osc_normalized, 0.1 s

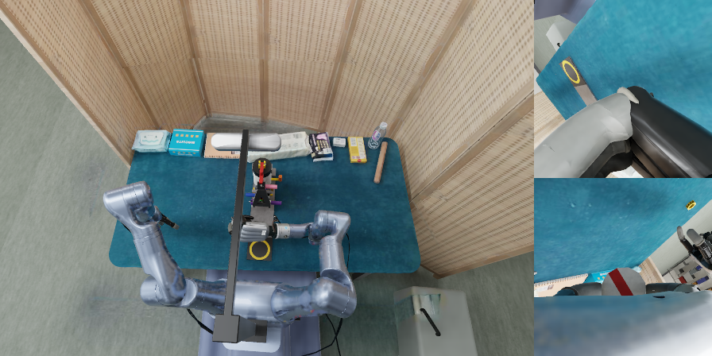R 284 90 222, 47 69 -55, -53 72 44, 41, tips -11 98 124, -23 129 147, -29 85 92, -45 83 82, -60 78 70. L 289 364 128, -1 -68 -74, 45 65 -61, 52, tips -1 86 125, 15 129 146, 19 65 66, 34 65 59, 50 71 53. Camera -83 -48 1322, 46 2 -89, 5 -100 0

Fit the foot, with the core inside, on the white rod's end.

[0.000, 0.000, 0.000, 0.000, 0.000, 0.000, 1.00, 0.000, 0.000, 0.000, 0.000, 0.000, 0.000, 0.000, 0.000, 0.000, 0.000, 0.000, 0.000, 0.000, 0.000, 0.000, -0.006, 0.056, -0.021, 0.058, -0.008, -0.014, -0.02, 0.000, 0.000, 0.000, 0.000, 0.000, 0.000, 0.000, 0.000, 0.000, 0.000, 0.000, 0.000, 0.000, 0.000, 0.000]
